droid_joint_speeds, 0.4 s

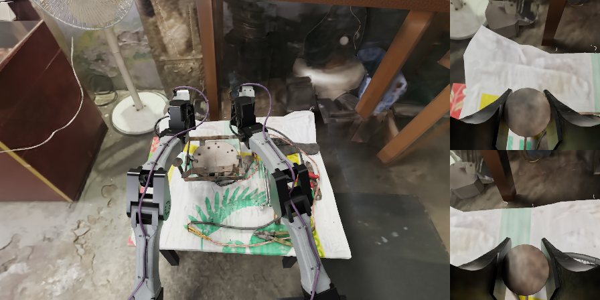R joints 17 147 133 -7 16 9, 685 -62 155, 94 0 -34, -2 -100 -5, 36. L joints -7 138 117 -1 -8 -3, 674 168 151, 93 2 -38, 2 -100 -1, 37. Camera -50 15 854, 62 -1 -78, -3 -100 -2

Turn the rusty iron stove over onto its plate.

[0.00, 0.01, 0.02, -0.01, 0.01, 0.00, 1.00, -0.01, 0.00, 0.00, 0.00, -0.01, 0.01, 1.00]
